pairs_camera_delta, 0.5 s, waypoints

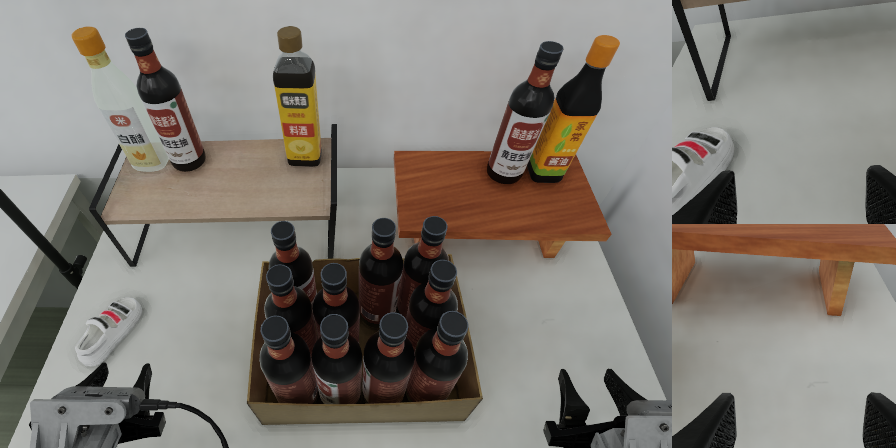R 318 201 541, 7 -54 84, 99 -4 -11, 53. L -277 199 560, -1 -51 86, 100 3 3, 54. Camera 708, -4 -61 -79

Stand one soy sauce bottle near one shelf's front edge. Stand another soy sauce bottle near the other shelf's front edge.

R: position x=-98 y=-68 z=-68 rotation rx=-21.8 ry=-16.1 rz=-25.0 grip=-2 | L: position x=+113 y=-43 z=-64 rotation rx=-18.0 ry=+23.8 rz=+29.2 grip=-2
